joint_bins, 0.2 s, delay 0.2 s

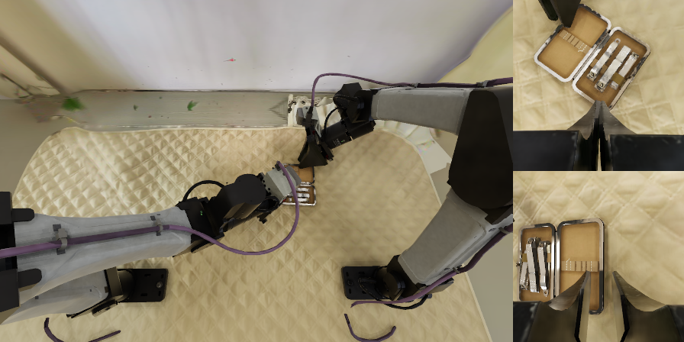R joints 9 118 73 -48 -55 -69, 313 -138 27, -16 80 -57, 94 -5 -33, 22. L joints -62 98 38 30 -3 -2, 204 -62 49, 45 -74 -50, -85 -52 1, 0. Camera 60 0 563, 39 -1 -92, -1 -100 1

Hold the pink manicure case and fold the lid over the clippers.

128 128 128 128 128 128 66 128 128 127 129 128 128 0
